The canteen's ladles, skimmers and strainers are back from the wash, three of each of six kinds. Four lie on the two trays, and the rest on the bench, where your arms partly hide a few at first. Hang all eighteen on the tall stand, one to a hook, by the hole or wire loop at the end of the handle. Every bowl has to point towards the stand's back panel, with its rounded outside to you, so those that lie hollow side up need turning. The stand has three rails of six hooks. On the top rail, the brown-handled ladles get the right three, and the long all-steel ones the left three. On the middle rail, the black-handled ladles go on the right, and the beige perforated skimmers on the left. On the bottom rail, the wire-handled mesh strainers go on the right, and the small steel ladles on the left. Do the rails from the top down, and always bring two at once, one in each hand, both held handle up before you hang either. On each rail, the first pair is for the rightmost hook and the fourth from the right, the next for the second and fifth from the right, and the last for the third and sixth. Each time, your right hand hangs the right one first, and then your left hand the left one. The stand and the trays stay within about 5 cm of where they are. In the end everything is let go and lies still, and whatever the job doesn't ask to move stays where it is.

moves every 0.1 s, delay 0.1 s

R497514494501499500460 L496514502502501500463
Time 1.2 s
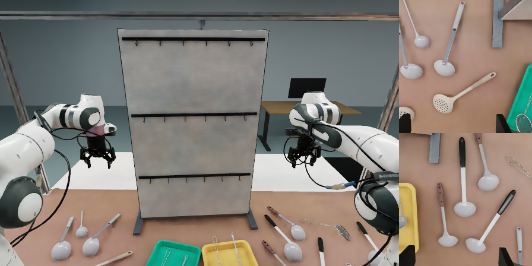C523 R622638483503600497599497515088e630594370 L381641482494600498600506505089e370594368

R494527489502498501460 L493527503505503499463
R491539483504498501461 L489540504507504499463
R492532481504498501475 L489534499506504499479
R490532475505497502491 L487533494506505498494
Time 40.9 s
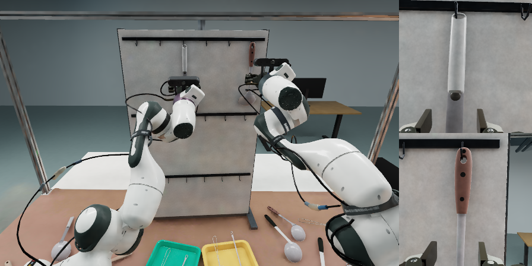C523 R563533507494494600600500506039e603597351 L482538518496463593600501504052e434631380

R518536488491499498500 L500512477
R518541487490499498500 L498513475
R519544486489500498500 L496514474
R523549484488500498500 L494515473
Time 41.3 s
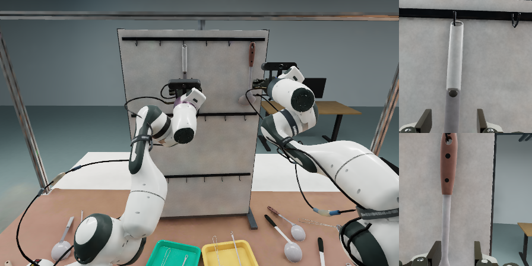C523 R569541505492502600600499508039e608596345 L484540510497462593600499503052e437632372

R518543485490500498500 L494514479
R518545483489500498500 L490511477497498501500
R519548483488500497500 L487508475497498501500
R522553482487500497500 L484505471497499500500
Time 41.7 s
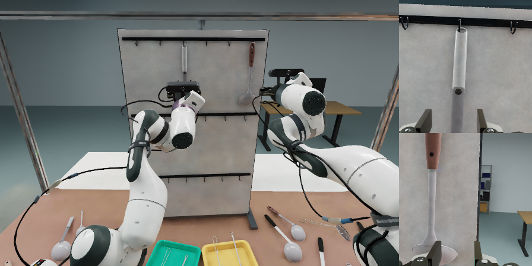C523 R576550502492510599600499509039e611596338 L482540502496463593600498503052e439633362

R516545484489500497500 L486506478497499500500
R516547483489499497500 L483502479496499500500
R517549482488499497500 L479497481495500500500
R519553481486499497500 L475492480494500500500
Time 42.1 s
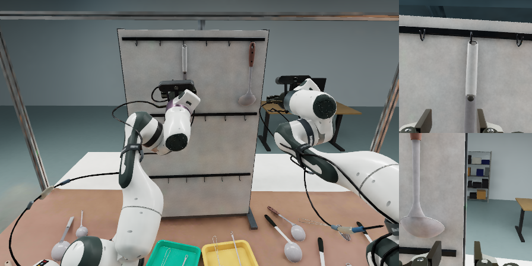C523 R584559498492518598600498508039e615596333 L476537493495463593600496504052e439632353

R514545483488499497500 L481496487494501501500
R514546482488498497500 L481495488492502500500
R514548481488498497500 L481495489491502500500
R517553480487497497500 L478492486491502500500
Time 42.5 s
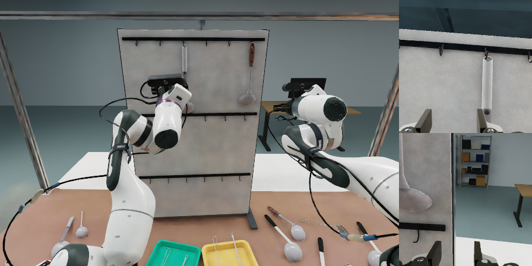C523 R591568495492527596600498509039e618597327 L468530485494463593600493504052e436628346

R512546483489498497500 L484497492491502501500
R512547482488497497500 L483498492490502501500
R512548481488497497500 L482499492490502501500
R515552480486497497500 L479496489489502501500
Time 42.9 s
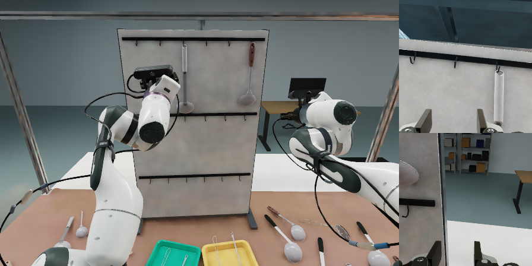C523 R598578492492535593600497509039e621598323 L460524479494466594600491503052e431623340

R510544482489497497500 L486500494490502501500
R511545481489497497500 L484501494489503501500
R511546481488497497500 L482502495488504502500
R514551479486497497500 L477501493488505502500
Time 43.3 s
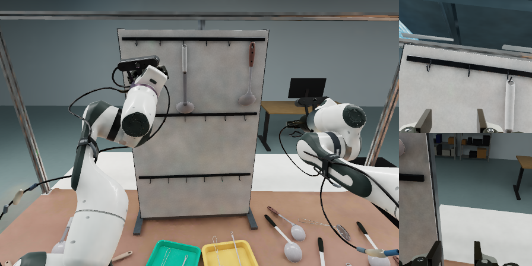C523 R605587488493543590599496510039e624599319 L452519472494470595599488503052e425619334

R509543482489497497500 L485504498489505503500
R510543481489496498500 L483508500488507503500
R511545480488496497500 L482511502486508503500
R514550479487496497500 L477511501485509503500
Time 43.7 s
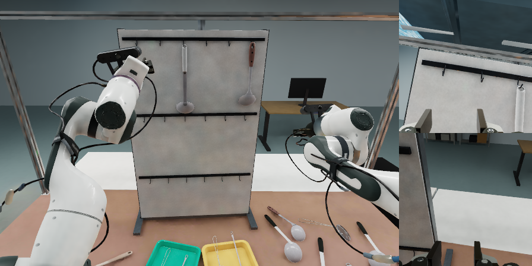C523 R612597485493551586599496511039e626601316 L441515467496475597599485500052e416614328

R509541482489496498500 L486512504487508503500
R509542481489496498500 L486517507486510504500
R509544480488496498500 L486522511485512504500
R513548479487496497500 L482524511484514505500
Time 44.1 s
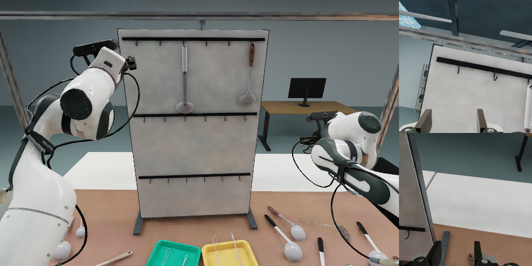C523 R619607481493558581599496512039e628602314 L429515464501483599598483496052e405609322

R508540482489496497500 L492522512487513505500
R509541481489496498500 L497526514487515505500
R510542480489496498500 L502529516487516505500
R513547479488496497500 L501532516487518506500
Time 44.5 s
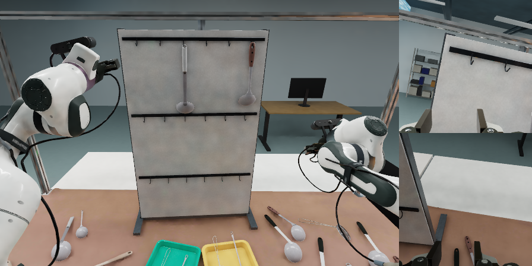C523 R625616478493565575599495513039e629603312 L417518464511492599597480488052e391605319

R508539481490496497500 L508527514489515506500
R509540481489496497500 L512529515490516507500
R511541480488496497500 L517531517490517507500
R515545478487496497500 L517534517490519507500
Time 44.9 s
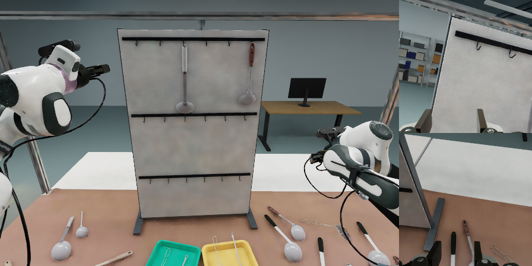C523 R631626474493572569599496514039e631603311 L410524466522500597595478478052e379603318

R511538482490496497500 L520528515492516507500
R513539481489496496500 L523529516493517507500
R514541480489497496500 L527531516494518507500
R518545478487497495500 L528534517494520508500
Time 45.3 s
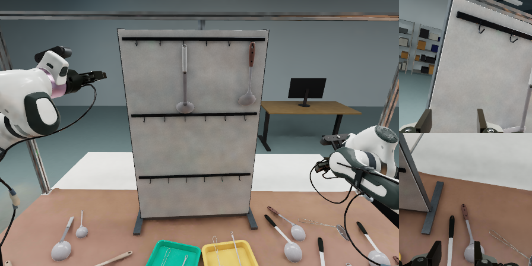C523 R637635470492577563599497517039e632603311 L406532469534505594592476468052e369602318

R515537481489497495500 L529528514495517508500
R518538481489497494500 L532528514496518508500
R520539481488498494500 L535529512496519508500
R524544479487498494500 L536532512496521508500
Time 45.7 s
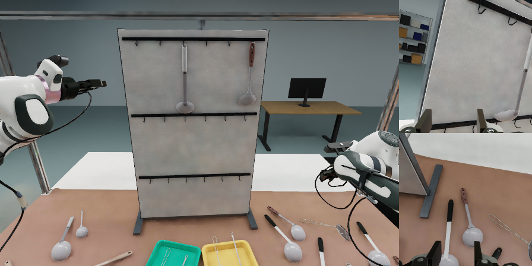C523 R643644466491582556598498518039e633603311 L405540473546510588587474457052e359601321

R519538483489498494500 L536525510498518507500
R520539484488498494500 L538525509499518507500
R522541484487497494500 L541526508500519507500
R526545483486497494500 L543530508500521507500
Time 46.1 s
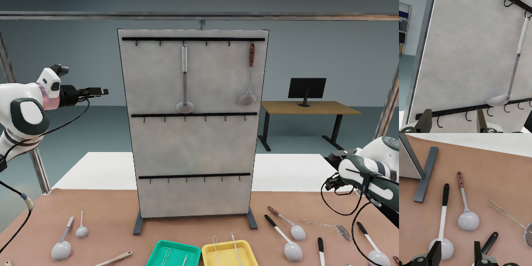C523 R649653462492586550598498519039e633603311 L405549476558512581580472447052e351601324

R522539487488497494500 L540523506500518507500
R522540488487498494500 L543523505501518506500
R523542487486498493500 L545523503502519506500
R526546485485497493500 L548526503503521506500
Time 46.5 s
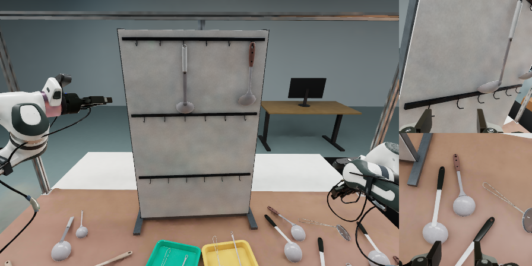C523 R655662458493590543598498520039e633602313 L408558479569513572572470437052e344601329

R522539487487497494500 L545520502504518506500
R523540487486497494500 L546520501505518505500
R525541486486497494500 L549520499506519505500
R528545484485497494500 L551524498506520504500
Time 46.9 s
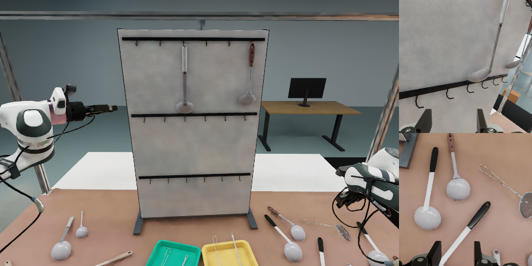C523 R662672455494593535598498521039e633600316 L412567482578511562562469428052e338602334

R523539486487497494500 L547517497506517505500
R523540486486497494500 L548518497507517504500
R524541485485497494500 L550518495508518503500
R528544483484497494500 L552521494509520502500
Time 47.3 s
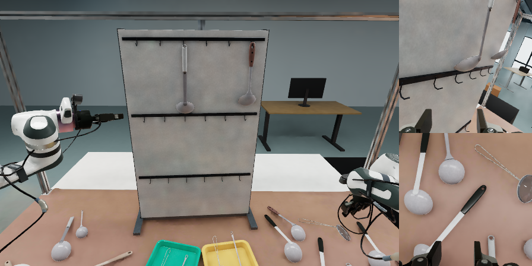C523 R669681451495596527598498522039e634598321 L418576483586508551551468420052e333603340

R523538486486497495500 L547515494508517503500
R524539485486497495500 L549515493509516502500
R525540485486496495500 L551515491510517501500
R529543484485496494500 L555519489512518500500
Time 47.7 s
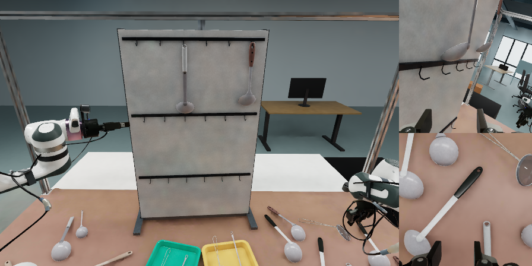C523 R675690447496598519597499523039e634596327 L425585484592503540539468413052e329604347

R524536487487496494500 L549513490511515501500
R525538488487497494500 L549513489512514500500
R526540489487496494500 L550512487513514499500
R529544488486496494500 L553515485514515497500
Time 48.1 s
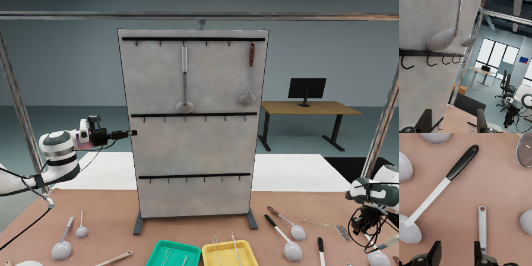C523 R681700443497600510597500523039e636594334 L432594484595496530528471409052e327605354

R525537491488496495500 L547509486513513499500
R525539491488496495500 L547510486514512498500
R525541491488496494500 L548509484515511497500
R527544490488496494500 L551513483516511496500
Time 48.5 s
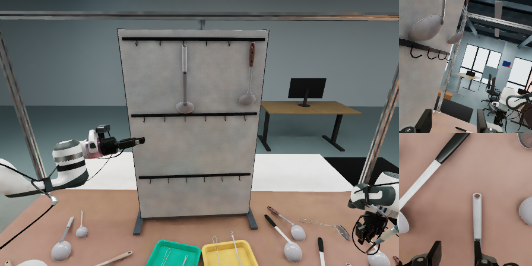C523 R687710440498600502597501524039e638593342 L440603482597488521518474405052e326605361

R522537492489496495500 L545508484515509498500
R521538492490496495500 L546509484515509497500
R520539493490496495500 L546508483517509496500
R519540492491495495500 L548510482517509495500
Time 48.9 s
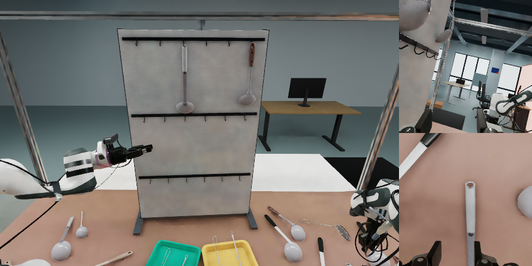C523 R692720437500600496597501524039e640592351 L448612480597480515511479403052e326606368

R516534493492495496500 L543506484516507497500
R513532494492495496500 L541503484515506497500
R510529495493496496500 L537498485515505497500
R508526496494496496500 L534496485515505497500
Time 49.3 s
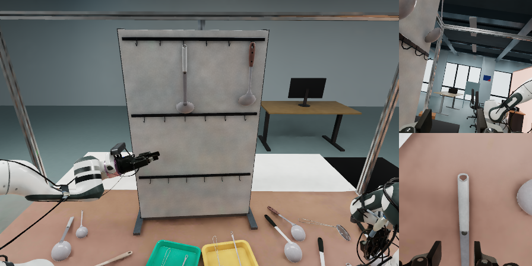C523 R695728435501600492597501524039e641593358 L455619478596473511507484401052e328606375

R507524496495496497500 L532495485514505498500
R505522496495496497500 L530492486514505499500
R504520496495496497500 L528489486513505500500
R503518496495496498500 L527487486513504500500
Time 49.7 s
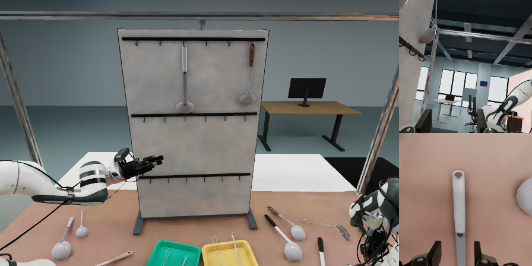C523 R697732435502600491597500524039e642593362 L458624477595469508505488401052e330607379

R502517496496496498500 L527486487513504500500
R502517496496496498500 L527487486513504500500
R502517496496496498500 L527487486513504500500
R500515496496496498500 L524485487512504500500
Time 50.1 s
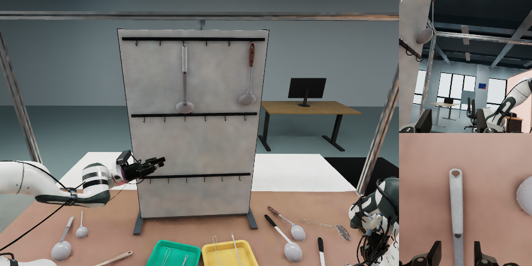C523 R698734434502600491597500524039e643594364 L461626477594467507504490401052e331607381

R499513496496496499500 L522483487512504501500
R499511497496496499500 L520481488511504501500
R498510497497496499500 L520479488511504501500
R498509498497496499500 L520479488511503501500
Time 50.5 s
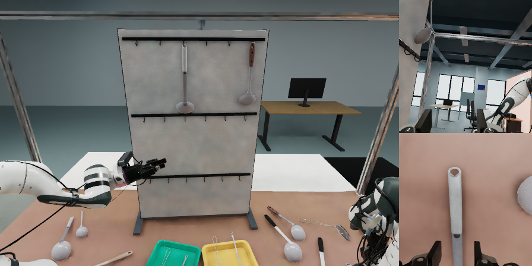C523 R698735434502599490597500524039e643594366 L461627477594466507503490401052e332607382

R498509498497496499500 L520479488511503502500
R498509498497496499500 L519482491509503502500
R499507499497497498500 L515488494506502503500
R499504500498498498500 L509494498504501502500
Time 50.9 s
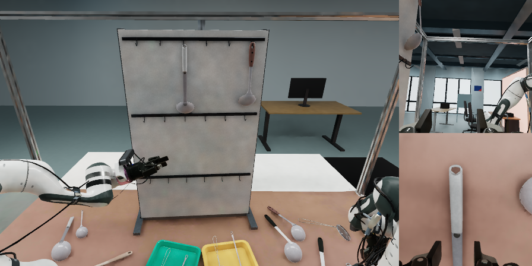C523 R698738433503599488596501527039e644594367 L465621474594466501501498400052e334605382

R499501501 L502499500
R499498502 L497501501
R500497501 L495501501
R500497501 L494500500
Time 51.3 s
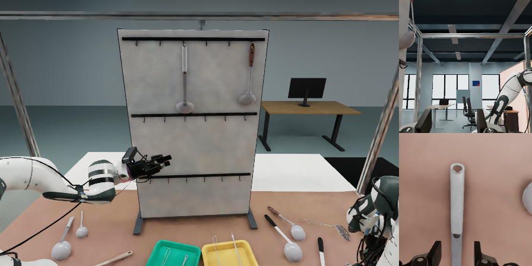C523 R697738433504599487596500529039e644595368 L467621474595468500500501400052e338604381

R500497501 L494500500
R500497501 L495499499
R500497501 L496499498
R500497500 L497499497
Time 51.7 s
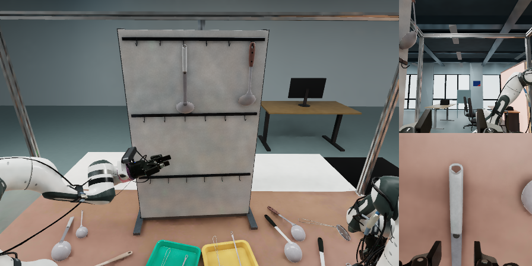C523 R697738434504599487596499528039e644595368 L467622474595468501501501400052e337604381

R499498500 L498499497
R499498499 L498499497
R499498499 L498498498
R499498499 L498497498
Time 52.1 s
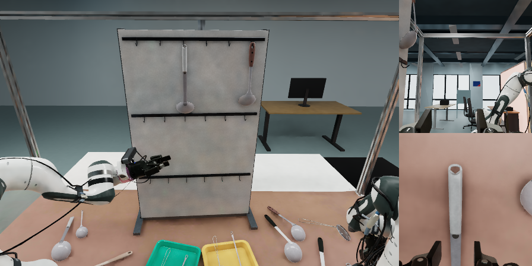C523 R698738434505599487596499528039e644594368 L466622474595468501501500400052e337604381

R499498499 L498497499
R499498499 L499498499
R499499499
R499499498
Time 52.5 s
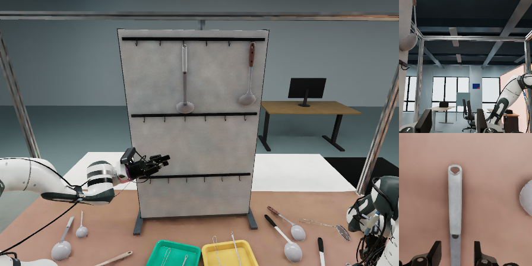C523 R698738434505599488596499528039e644594368 L466621474594466501500499400052e336604382

R499500498 L502501500
R499500498 L502501500
R499500498 L502501500
R496515496 L502501500
R495528494 L502501500
R495529495 L501502500
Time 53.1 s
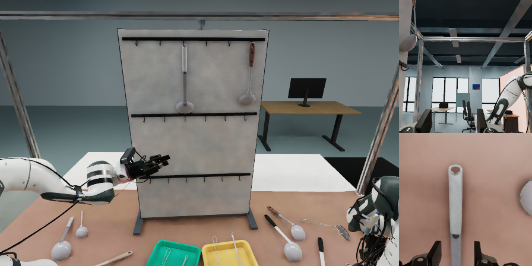C523 R697739433504599487596500528039e644595369 L466621473594466500500500400052e336605382

R497536497500501501500 L501502501
R498538499 L501502501
R499539501 L501502501
R500535502 L501502501
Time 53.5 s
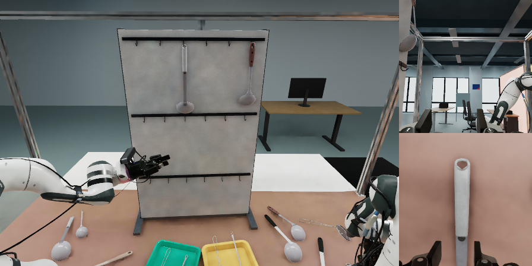C523 R695746431504599486596500527039e644596372 L466621473594466500500500400052e336605382

R501532503
R502528503
R502525503
R503521503
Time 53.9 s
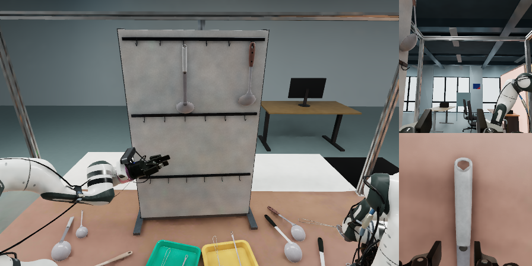C523 R694751431504599486596500527039e645597378 L466621474594467501501500400052e336605382

R503520503
R503520503
R504521503
R504522503
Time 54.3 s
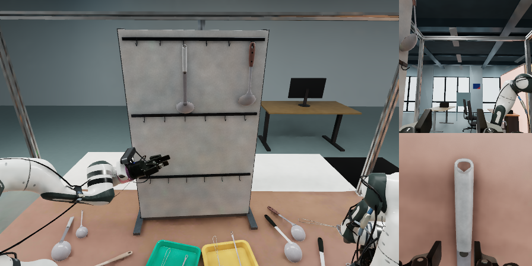C523 R694754431504599486596500527039e646598380 L466621474594467501501500400052e336605382

R505520502
R505517502
R505514502
R505512503
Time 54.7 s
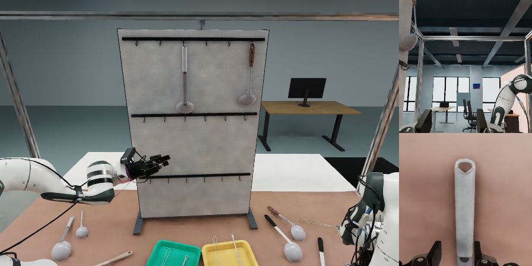C523 R694756431504599486596500527039e646599382 L466621474594467501501500400052e336605382

R505511503
R505511503
R505511502
R504508501
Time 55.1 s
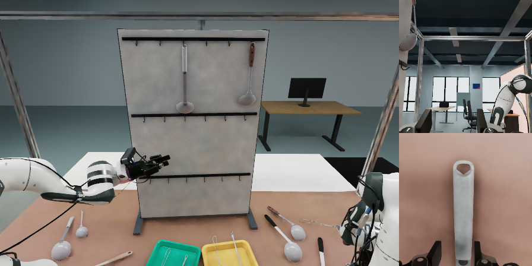C523 R694757431503599487596501527039e647600384 L466621474594467501501500400052e336605382

R503505502
R502501503
R501498503
R500497502
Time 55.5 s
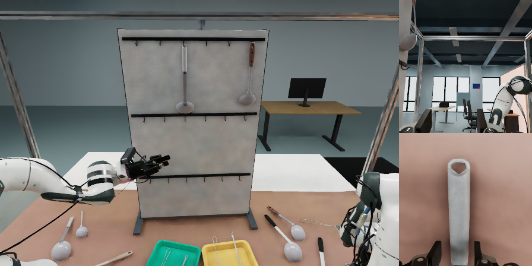C523 R695759431503599487596500527039e647601386 L466621474594467501501500400052e336605382

R499497500
R499498499
R499498498
R499498498
R499498498
R499498498
R499498498
R498498498
R498498498
R498498498
R498498498
R499498498
R499498499
R499498499
R499498499
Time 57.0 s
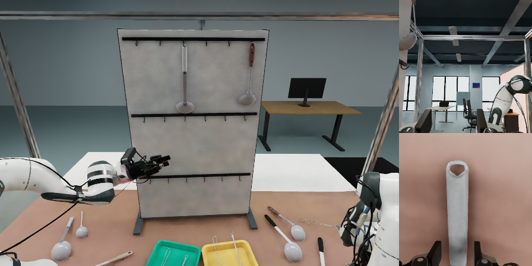C523 R695759431503599487596501527039e647601386 L466621473594467500501500400052e336604382

hold
R500501499
R500504499
R500505500
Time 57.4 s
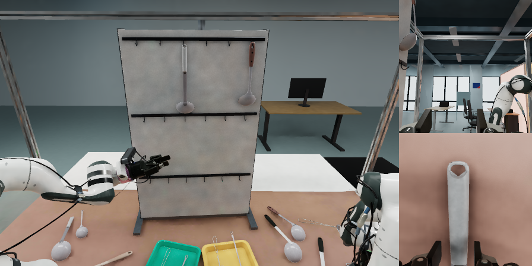C523 R695759431503599487596501527039e647601385 L466621474594467501501500400052e336604382

R501506501
R501506501
R501507501
R501507501
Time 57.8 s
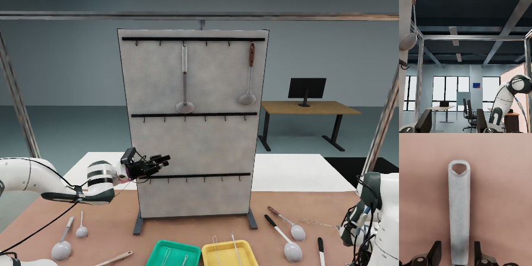C523 R695759431502599487596501527039e647601385 L466621474594467501501500400052e336604382

R501508502
R502509502
R502509503
R502509503
R502509503
R502509503
R502509503
R502509503501500499461
R502508503501500499461
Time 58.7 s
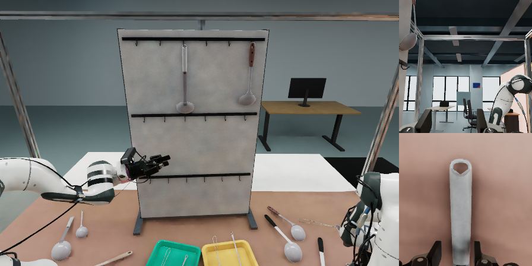C523 R695759431502599487596501527039e647601386 L466621474594467501501500400052e336604382

R502507502500500499461
R502504501500500499476
R502503500500500499476
R502503500500500499476
R501503500
R501503500
R501503500
R501503500
R501498500
R501494500
R501487500
R501481500
R501468500
R501456500
